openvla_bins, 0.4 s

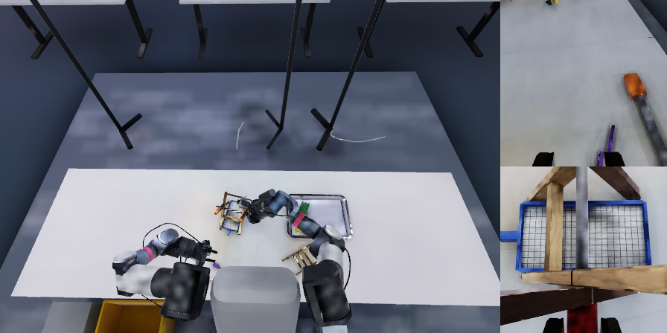R -1 249 1355, -48 35 81, 27 -82 51, 22. L -176 447 1279, 83 42 37, -19 84 -51, 29. Camera 1400, -1 -53 -85

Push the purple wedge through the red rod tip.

128 128 128 128 128 128 0 112 134 123 127 154 165 168
